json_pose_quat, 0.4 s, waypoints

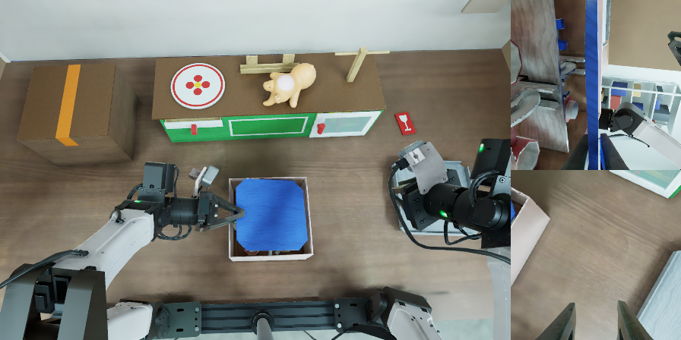R 228 -254 231, 45 23 -86, 45 -89 0, 23. L 215 59 132, -2 -97 -24, 1 -24 97, 5. Camera 68 28 791, 35 -1 -94, -3 -100 0
{"right": {"position": [0.228, -0.254, 0.231], "rotation": [0.064, -0.938, -0.224, -0.256], "gripper": 0.023}, "left": {"position": [0.215, 0.059, 0.132], "rotation": [0.616, 0.788, -0.002, -0.011], "gripper": 0.005}}

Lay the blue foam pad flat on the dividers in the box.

{"right": {"position": [0.228, -0.254, 0.230], "rotation": [0.064, -0.938, -0.224, -0.255]}, "left": {"position": [0.216, 0.059, 0.120], "rotation": [0.616, 0.788, -0.007, -0.005], "gripper": 0.000}}
